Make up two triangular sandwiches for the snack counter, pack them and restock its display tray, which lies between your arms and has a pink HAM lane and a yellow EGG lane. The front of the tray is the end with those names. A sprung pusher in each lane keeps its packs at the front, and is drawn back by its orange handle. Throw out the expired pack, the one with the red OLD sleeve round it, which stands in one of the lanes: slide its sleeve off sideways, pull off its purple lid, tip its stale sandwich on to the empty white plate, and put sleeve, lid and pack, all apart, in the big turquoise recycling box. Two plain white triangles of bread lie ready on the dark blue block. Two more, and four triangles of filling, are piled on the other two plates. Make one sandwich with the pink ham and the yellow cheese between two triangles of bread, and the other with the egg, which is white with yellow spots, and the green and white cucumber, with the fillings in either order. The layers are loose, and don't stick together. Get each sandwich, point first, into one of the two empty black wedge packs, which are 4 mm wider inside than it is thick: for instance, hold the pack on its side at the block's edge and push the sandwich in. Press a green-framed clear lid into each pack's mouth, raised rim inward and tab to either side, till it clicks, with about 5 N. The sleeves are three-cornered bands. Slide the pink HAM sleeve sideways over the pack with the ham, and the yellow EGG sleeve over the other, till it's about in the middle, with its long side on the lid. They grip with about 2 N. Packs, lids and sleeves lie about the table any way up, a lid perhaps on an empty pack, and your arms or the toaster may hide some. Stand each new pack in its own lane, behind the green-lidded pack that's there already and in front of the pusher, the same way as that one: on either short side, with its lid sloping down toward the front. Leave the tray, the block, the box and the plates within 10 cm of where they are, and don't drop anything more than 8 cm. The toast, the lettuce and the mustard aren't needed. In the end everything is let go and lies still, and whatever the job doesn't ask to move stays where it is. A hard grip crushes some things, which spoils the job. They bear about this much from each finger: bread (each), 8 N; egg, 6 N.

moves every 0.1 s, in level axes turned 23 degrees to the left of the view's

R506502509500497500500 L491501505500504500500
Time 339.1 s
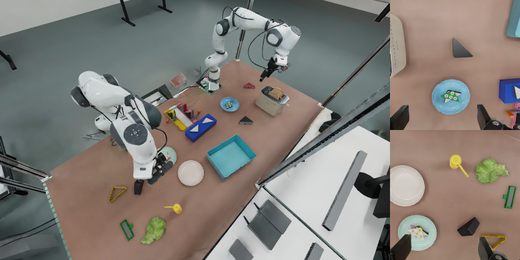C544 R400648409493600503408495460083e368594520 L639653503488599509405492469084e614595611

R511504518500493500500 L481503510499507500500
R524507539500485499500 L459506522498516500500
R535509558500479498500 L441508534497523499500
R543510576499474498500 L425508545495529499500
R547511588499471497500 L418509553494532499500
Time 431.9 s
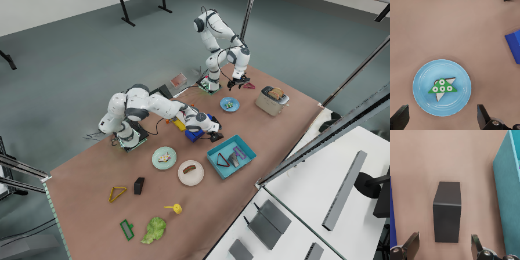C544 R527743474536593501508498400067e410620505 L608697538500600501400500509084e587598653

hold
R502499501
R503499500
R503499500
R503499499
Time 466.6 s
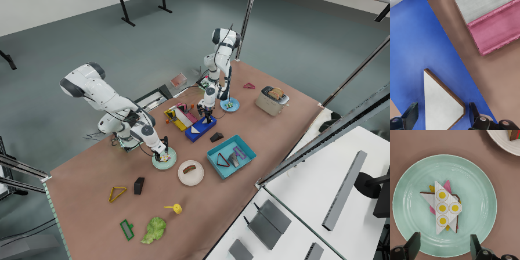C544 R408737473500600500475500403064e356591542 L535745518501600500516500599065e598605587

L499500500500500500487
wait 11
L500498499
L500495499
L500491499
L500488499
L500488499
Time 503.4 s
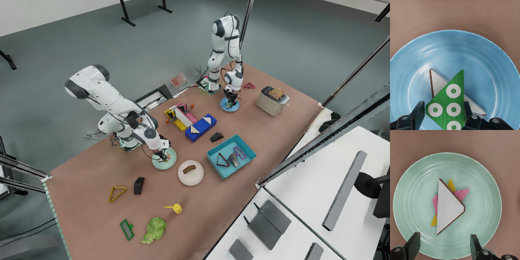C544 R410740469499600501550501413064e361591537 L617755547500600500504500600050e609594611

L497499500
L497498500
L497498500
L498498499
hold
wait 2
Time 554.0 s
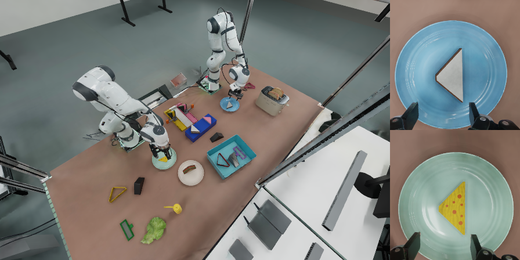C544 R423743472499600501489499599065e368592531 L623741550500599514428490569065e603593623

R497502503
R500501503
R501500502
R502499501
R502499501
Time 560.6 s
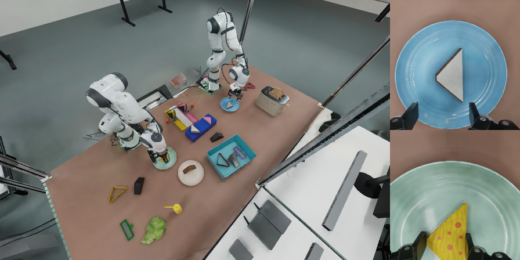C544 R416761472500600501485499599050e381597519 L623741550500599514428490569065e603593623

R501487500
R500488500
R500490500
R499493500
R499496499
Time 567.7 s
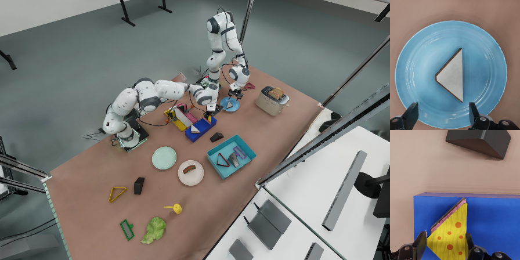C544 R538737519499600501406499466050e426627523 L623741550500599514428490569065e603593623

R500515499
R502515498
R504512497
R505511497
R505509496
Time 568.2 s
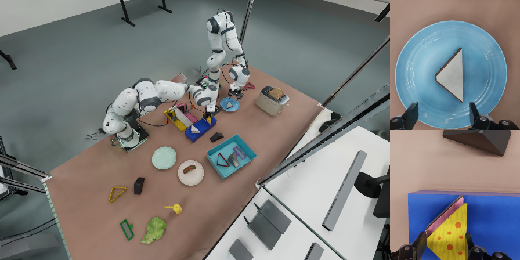C544 R536739519498600501406499466050e426627523 L623741550500599514428490569065e603593623

R506508496
R506508496
R506508497
R505507497
R504506498
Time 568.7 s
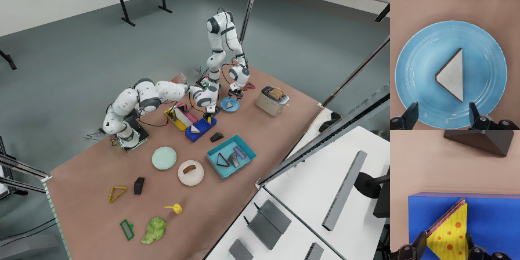C544 R537741519499600502406500466050e426628523 L623741550500599514428490569065e603593623

R503503498
R502500499
R502499499
R502499499
R502499499
R502499499
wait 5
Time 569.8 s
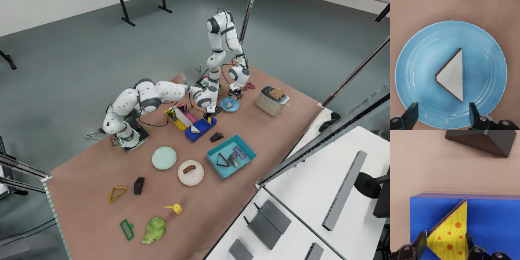C544 R538741519500600501406500466050e427628523 L623741550500599514428490569065e603593623

hold
hold
hold
hold
hold
R499500500500501501515 L498505500499499500500
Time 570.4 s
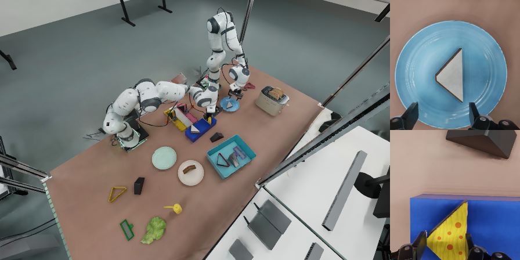C544 R538741519500600501406500466050e427629523 L623741550500599514428490569065e603593623

R499500500500501501515 L496509499498499500500
R499498500500501501514 L492520497495499500500
R499497500 L488529495492498500500
R498486500 L485536497490497499500
R497477500 L484538499491496499500
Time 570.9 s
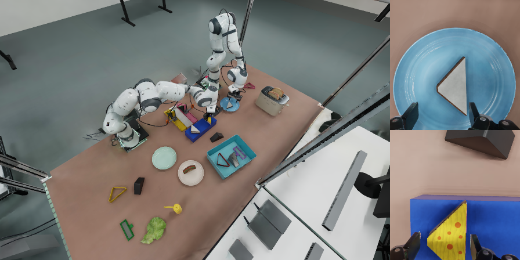C544 R538740518499600501406500467065e426628523 L621748548500600506429495570065e605593618

R485464494 L487533500493496499500
R472454488 L491528501495497499500
R448452477 L495523501497498499500
R426454469 L499520501498498499500
R407460464 L502516502
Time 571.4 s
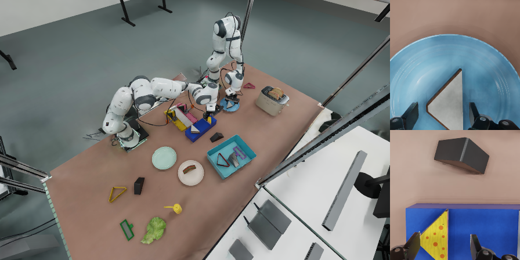C544 R531727509499600497405498468065e419619523 L617757547500600502428498569065e611595608

R397464465504499500500 L504513501
R395467467504499499500 L504509500
R395470469503500498500 L503507499
R397473470503500497500 L502505498
R398476470503500497500 L501504498
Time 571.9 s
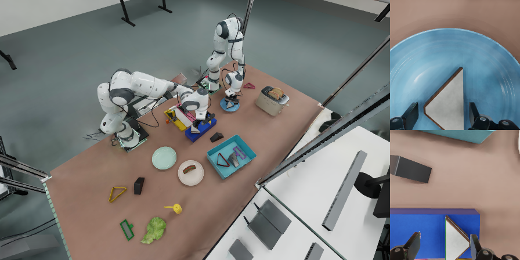C544 R499716491497600499405496468065e396601524 L617760548500600503427498569065e614596605

R400478469502500497500 L501503498
R401479466502500497500 L501502498
R402482466502501496500 L500502498
R403485466502501496500 L500502498
R404490467502501496500 L500502499
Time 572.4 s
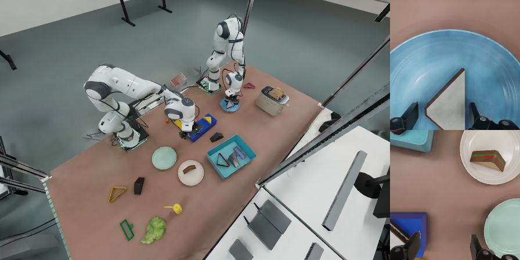C544 R467708474496600499405496468065e376593533 L617760547500600502427499568065e615596604

R405495468501501495500
R406498469502501495500 L501501501
R408500469501501495500 L502500502
R410501469501501495500 L502500502
R411501468501500495500 L501499501
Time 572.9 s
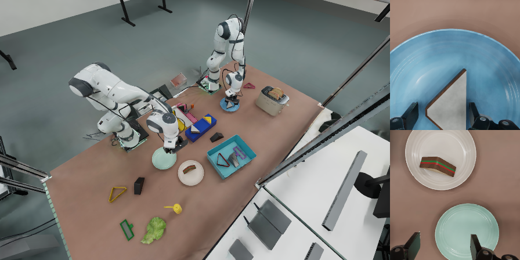C544 R433707456495600501405496469065e365591539 L618761547500600501426499567065e616597604

R412502467500500495500
R412502466499500495500
R413502465499500496500
R413503465498499497500
R414507464498499498500
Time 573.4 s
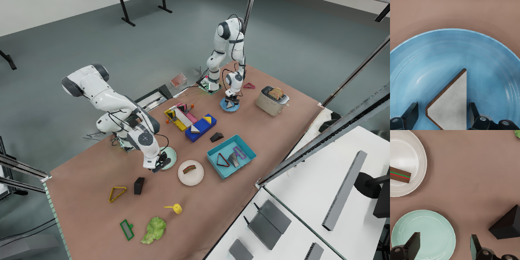C544 R401707440498600502404499471065e359591539 L618761547500600501426499567065e616597604

R416512464498499498500
R418520462498499498500
R420528459
R420533456
R421537454
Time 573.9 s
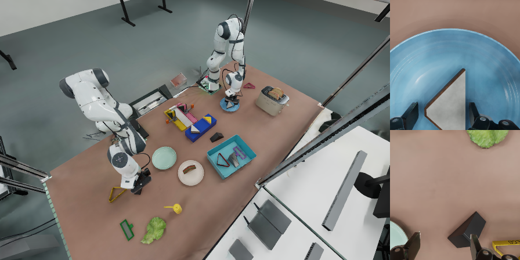C544 R369713426499600501404499471065e358592532 L617761548500600501426499568065e616597604

R423540453
R425543453
R429548453
R430552453500501497500
R430555454499501497500
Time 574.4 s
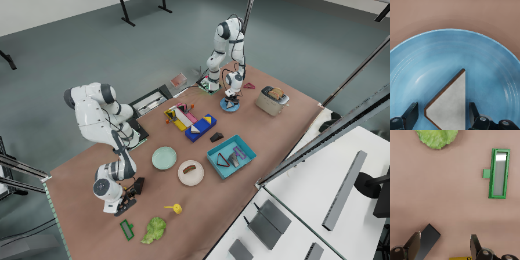C544 R341727411497600502405498470065e360598511 L617761548500600501426499568065e616597604

R429556454499501497500
R434552457499501498500
R440547460498501498500
R459535468498501497500
R475524476497501496500
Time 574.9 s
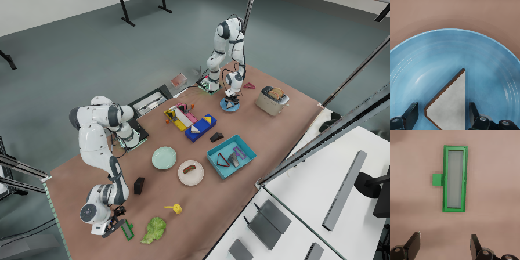C544 R317744398496600504404497471065e358611489 L617761548500600501426499568065e616597604

R490512485497501496500
R499504492497501495500
R503500496497501495500
R503499499497501495500
R502500501497501495500
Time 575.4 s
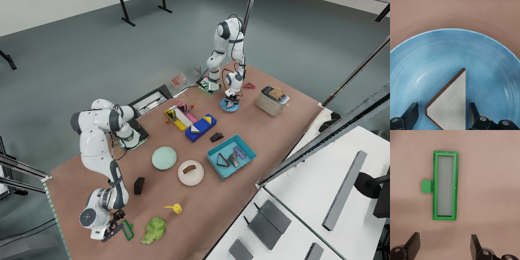C544 R315746395495600503405497470065e357614486 L618760548500600501426500568065e615597604

R502500501497501495500
R501500502498501496500
R501499502498501497500
R501499502
R502498502
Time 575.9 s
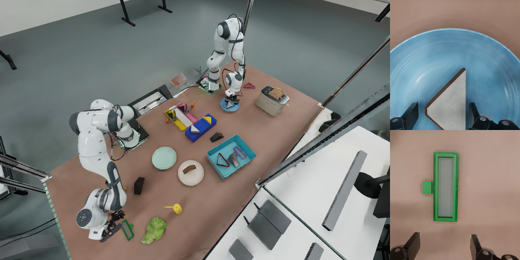C544 R315746395500600501404500472065e356614486 L618760548500600501426500568065e615596604

R503498502
R503498502
R502498503
R501498503
R501499503
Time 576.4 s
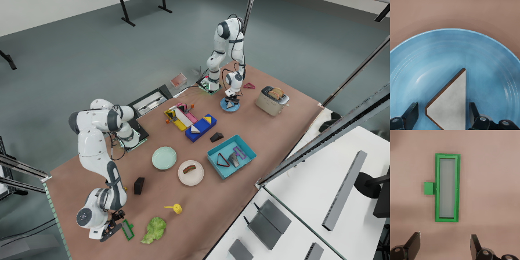C544 R316746395500600501404500471065e356614486 L618760548500600501426500567065e615596604

R500499502
hold
hold
hold
hold
L500501500500500500486
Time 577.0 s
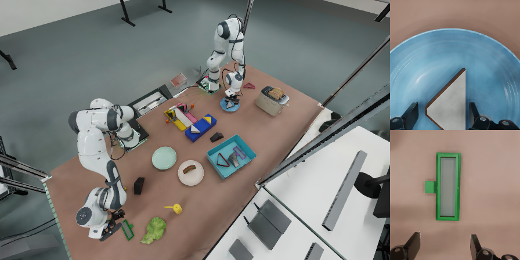C544 R316746395500600500404500472065e356613487 L618760548500600501426500568065e615596604

L500501500500500500486
L500501500500500500487
L500500500
L500500500
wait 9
L500498500
L500495500
L500492500
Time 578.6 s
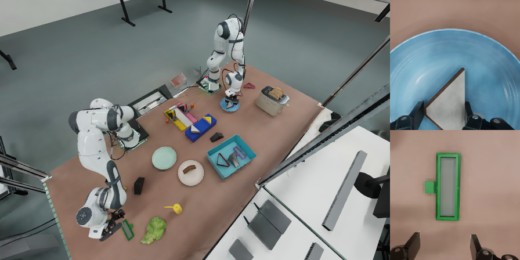C544 R316745395500600500404500472065e356613487 L617760547500600501426499568052e615596605

L500488501
L501487502
L502488502
L503491503
L503494502
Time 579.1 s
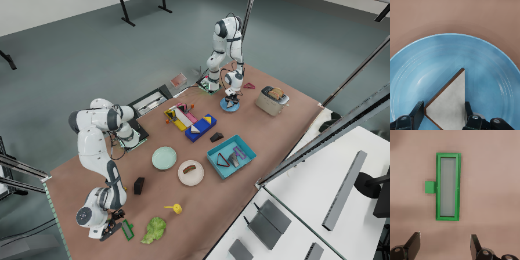C544 R316745395500600500404500472065e356613487 L617758547500600500426500568052e612595607

L502496502
L502497502
L501498502
L502497501
L501498500
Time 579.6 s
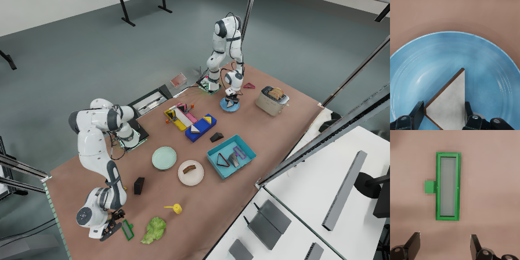C544 R316746395500600501404500472065e356613487 L617757548500600501426499568052e612595608

hold
hold
hold
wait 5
L492493497
L485485495
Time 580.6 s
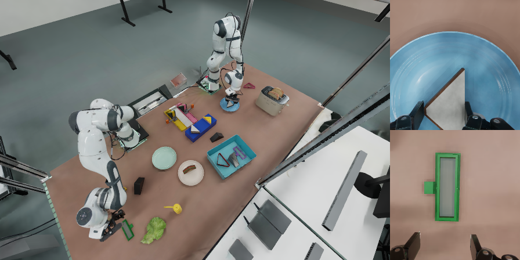C544 R316746395500600500404500471065e356613486 L617756548500600501426499567052e610595610

L469468488
L455452481
L444441474498499499500
L438435472498497499500
L441445474498485499500
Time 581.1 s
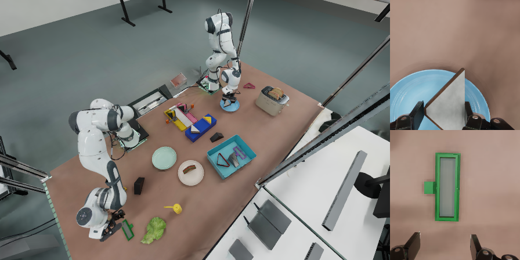C544 R316746395500600500404500471065e356613486 L601741542500600502425499566052e599593624

L446458477498475499500
L453476480499464500500
L457489482500456501500
L459497482500451502500
L459499480500449503500
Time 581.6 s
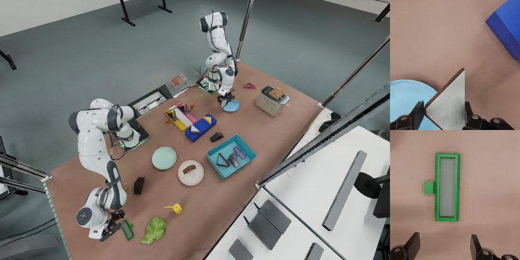C544 R316746395500600500404500471065e356613486 L586733538503600499403503525052e592594631

L459501479501448504500
L457502478501448505500
L455502476501449505500
L453502475501450505500
L445502472501462505500
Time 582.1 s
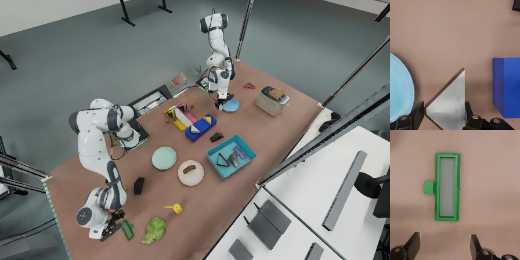C544 R316746395500600500404500471065e356613486 L575733534503600499406503467052e591594627

L438501469502474505500
L424501463502492505500
L413501459503506506500
L415502460503512507500
L420504464505513509500
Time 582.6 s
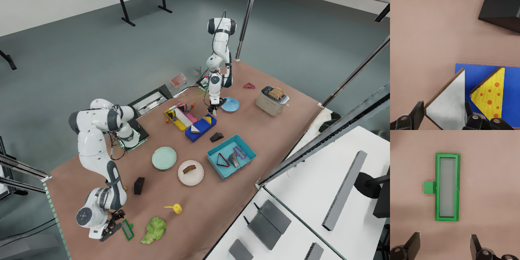C544 R316746395500600500404500471065e356613486 L551731524506600497408504461052e600595609

L443507474505509508500
L463508481504504506500
L479507486502501504500
L488505488
L491503489
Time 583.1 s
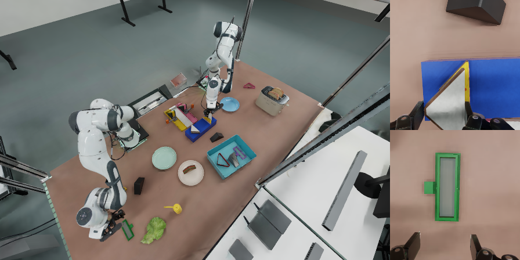C544 R316746395500600500404500471065e356613486 L541732521500600501405501468052e605599596

L491502490
L491502490
L492502490
L492503491
L493504494
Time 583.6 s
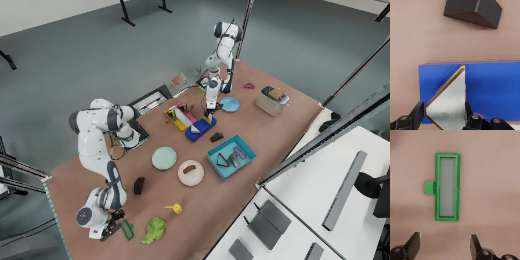C544 R316746395500600500404500471065e356613486 L540732519501600499406500467052e605600595

L495504497
L497503499
hold
hold
L502497501
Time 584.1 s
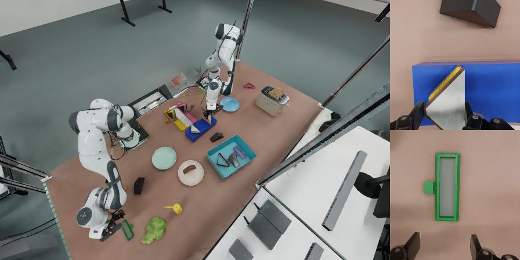C544 R316746395500600501404500471065e356613486 L538734518498600501406499466052e607602592

L502497501
L502497501
L502497501
L502497501
L503497501
L503497501
L503501501
L503504501
L502511502
L502516502
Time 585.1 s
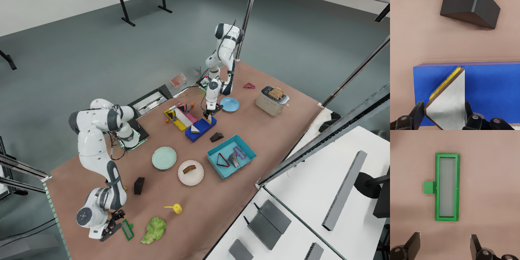C544 R316746395500600501404500472065e356613486 L539733518500600500406500467052e606601592

L501518502
L499518502
L497516501
L495515501
L494513501501499503500
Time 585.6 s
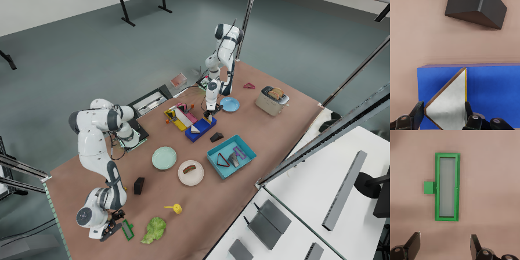C544 R316746395500600501404500472065e356613486 L540735518503600500406502466052e606602591

L494513501501499503500
L494512501501500503500
L494512500501500503500
L494511500501500503500
L496509500
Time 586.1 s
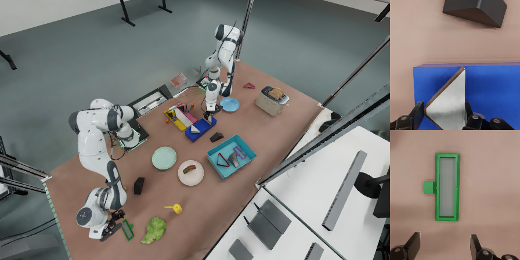C544 R316746395500600501404500472065e356613486 L539738519501600500406501466052e606603590

L497505500
hold
L500497499
L500496499
L500496499
L500496499
L500496499
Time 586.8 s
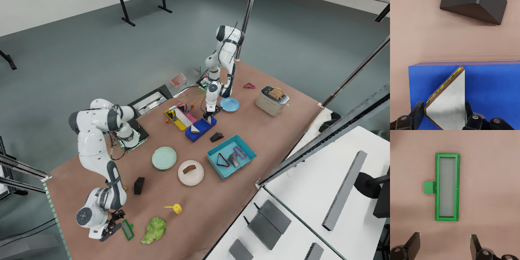C544 R316746395500600501404500472065e356613486 L538739519499600501406500466052e607604588

L501496499
L502497499
L502497500
L502498501
L503498501
R502504497 L503498501500500499514
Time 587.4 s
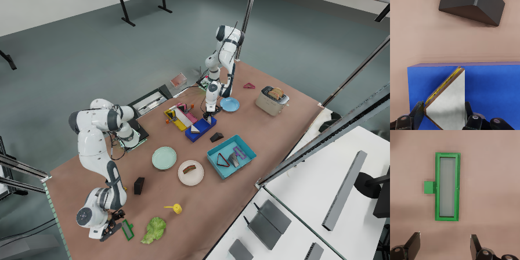C544 R316746395500600501404500472065e356614486 L538739518499600500406499466052e606603588

R503509493 L503499501500500499514
R506519487 L503497502501500499513
R508530482 L502496502
R508538480 L502485502
R506543480 L501474502
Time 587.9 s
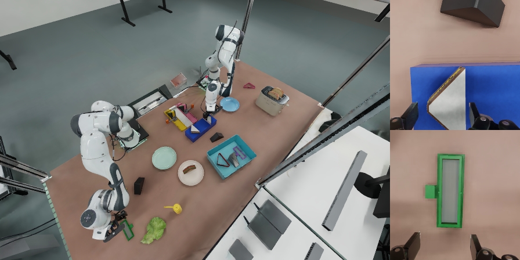C544 R318751394499600503404500471065e357616483 L538737518501600500406501466065e606602590

R503538482 L501460501
R501530485 L502450501
R500519487497501498500 L504453500
R500511488496501498500 L505461500
R501506489496501497500 L504476501
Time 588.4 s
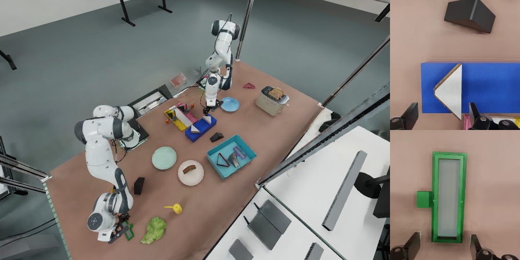C544 R318759392497600504405499470065e357622478 L538722518502600499407501464065e603598601

R502505490496501497500 L503488501501502502500
R502505491496501497500 L502496501502502503500
R503505491496501497500 L501500501503502503500
R502505492497501498460 L502501501503502503500
R501505495498500498460 L501501501503502503500
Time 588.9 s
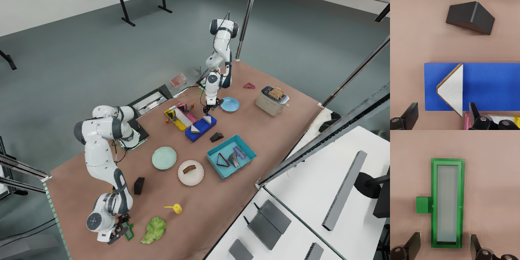C544 R318759390499600502404500472056e356622478 L539719519502600499407501464065e601597604

R500504497499499499460 L500501500502502503500
R500502498499499500460
R500501499500499500464
R500501499500500500464 L498501501
R500501500500500500464 L498501501
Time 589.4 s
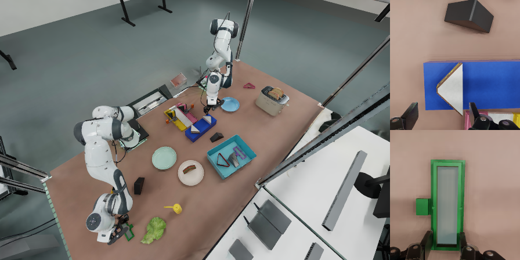C544 R318760389500600501404500471036e356623478 L539719519500600501406500466065e602597604

hold
hold
hold
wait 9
R500495500 L499498498501496503483
R500489500 L498496497502491507483
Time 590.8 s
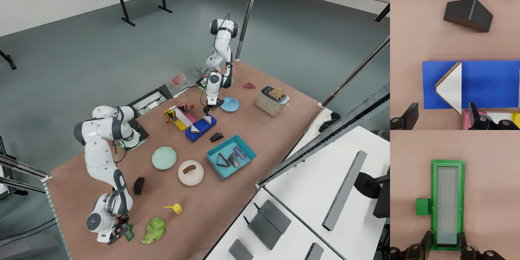C544 R318760389500600501404500471036e356623478 L538719519498600502407498464058e602596604

R502476501 L498490493505482513483
R503462502 L499485489507475518500
R516452510502499498490 L500479486508469522500
R530445521504499496490 L501475484508465524500
R551447537506498493490 L501473485509463524500
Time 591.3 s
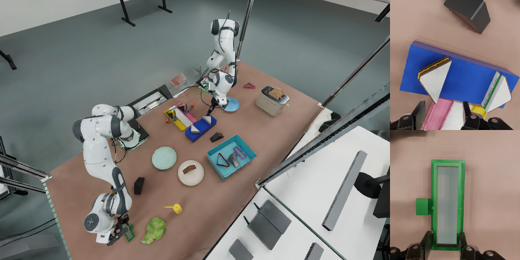C544 R322753388503600500405503470036e357619481 L535714514465593507430479432048e603596605

R568452551508498491490 L501474487509463523500
R581459562509498489490 L501476489509462522500
R588464568510498488490 L501476490510462523500
R589465569510499487490 L502476490510462523500
R588465570509499487490 L502476491511463524500
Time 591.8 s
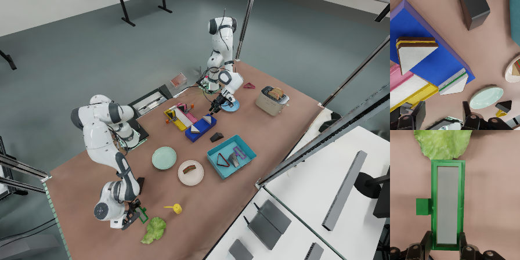C544 R347744401515598510407517466035e361609491 L533706508436576495476474406048e601595611

R586465569509499487490 L501476491511463524500
R585465569509499488490 L499475492511464525500
R584465569509499488490 L497473493511464526500
R583466568509499488490 L494472494511464526500
R582466568509498488490 L493473496511467525500
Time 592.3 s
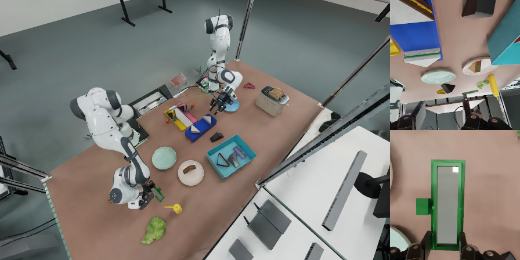C544 R383736421532592521414538466035e364601503 L533697500421550463538491408048e596594618

R581467568510498488490 L493474498510470523500
R580467568510498489490 L495478500509478517500
R579467567510498489490 L495482502507484513500
R578468567509498489490 L496485503505492508500
R577468567509498489490 L495488504503496505500
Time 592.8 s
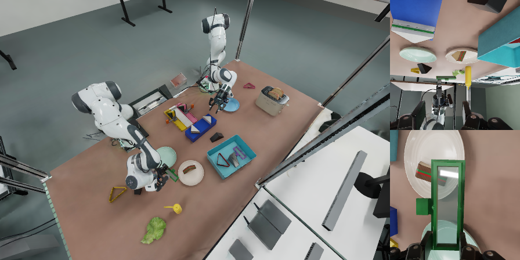C544 R412729437545584530422554467035e368598511 L533693498425539447559506420048e593594624

R576468567509498489490 L495490505503498503500
R575468567510498490490 L494490505502499503500
R574469566510498490490 L493490506502500502500
R573469566510497490490 L493491506
R572470565510497490490 L494491506
